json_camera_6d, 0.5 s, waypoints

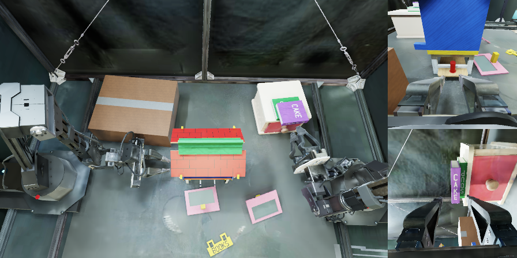R 308 12 710, -12 -90 41, 2 41 91, 40. L -90 119 770, 96 12 25, 0 90 -44, 22. Camera 792, -1 -42 -91
{"right": {"position": [0.308, 0.012, 0.710], "rotation": [0.993, -0.117, 0.033, 0.018, 0.412, 0.911], "gripper": 0.040}, "left": {"position": [-0.090, 0.119, 0.770], "rotation": [0.280, -0.419, -0.864, 0.001, 0.900, -0.436], "gripper": 0.022}}

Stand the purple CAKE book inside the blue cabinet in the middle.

{"right": {"position": [0.303, -0.020, 0.728], "rotation": [0.992, -0.119, 0.034, 0.019, 0.419, 0.908], "gripper": 0.040}, "left": {"position": [-0.089, 0.119, 0.770], "rotation": [0.280, -0.419, -0.864, 0.000, 0.900, -0.437], "gripper": 0.023}}
